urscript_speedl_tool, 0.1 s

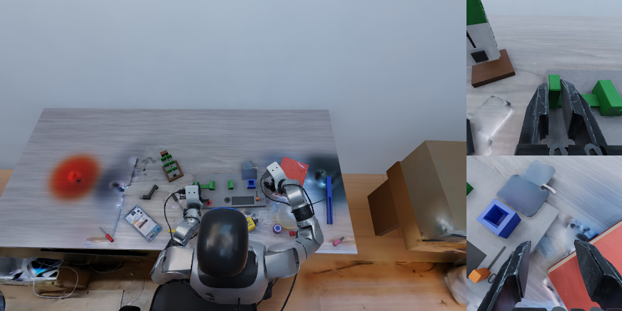R 132 993 448, -39 74 54, 82 1 58, 44. L -174 1000 431, -3 27 96, 100 0 3, 11. Camera 1049, -2 87 50, 100 2 0

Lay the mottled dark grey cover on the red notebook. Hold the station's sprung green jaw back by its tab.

speedl(in_tool([0.086, -0.139, 0.056, -0.80, 0.04, 0.97]), a=5) # right
rq_move(2) # right
speedl(in_tool([0.000, 0.000, 0.000, 0.00, 0.00, 0.00]), a=5) # left
rq_move(255) # left
